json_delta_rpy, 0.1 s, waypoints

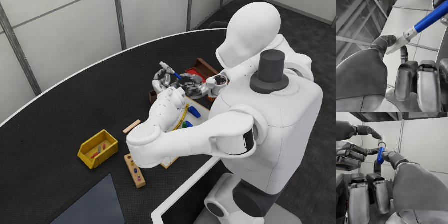R 465 -69 264, 49 50 71, -19 -73 65, 12, tips -48 -86 192, -46 -105 192, -28 -79 95, -8 -80 88, 11 -87 81. L 511 -30 316, 33 -90 28, 73 5 -68, 17, tips -46 86 188, -47 114 190, -26 85 90, -5 87 85, 13 92 75. Camera -201 729 1111, 47 -50 -73, -73 -68 0

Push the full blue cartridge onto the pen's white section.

{"right": {"position": {"x": 1.5, "y": 1.4, "z": 0.0}, "rotation": {"roll": 0.0, "pitch": -0.2, "yaw": 0.0}, "grip": 0.36, "thumb": {"thumb_x": -0.9, "thumb_y": 1.6, "thumb_z": 0.8}, "index": {"index_x": -0.5, "index_y": -1.5, "index_z": 0.6}}, "left": {"rotation": {"roll": 0.4, "pitch": 0.0, "yaw": -0.2}, "grip": 0.00, "thumb": {"thumb_x": 0.0, "thumb_y": -0.1, "thumb_z": 0.0}}}
